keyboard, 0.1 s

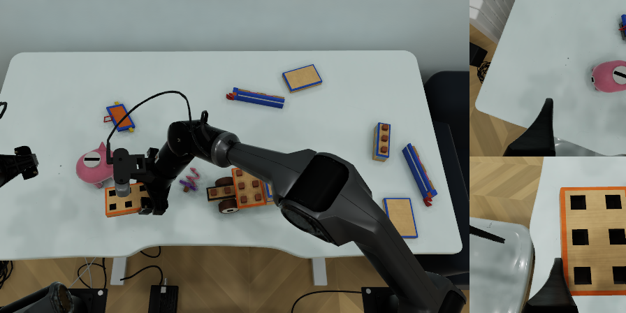R -190 747 235, -51 83 -22, -20 13 97, 63. L -408 616 246, -18 88 43, 94 3 34, 78. Camera 854, 1 92 40, 100 -1 0

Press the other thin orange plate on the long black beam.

R> d5 r14 w2 k2 e3 j1 x41 L> x1
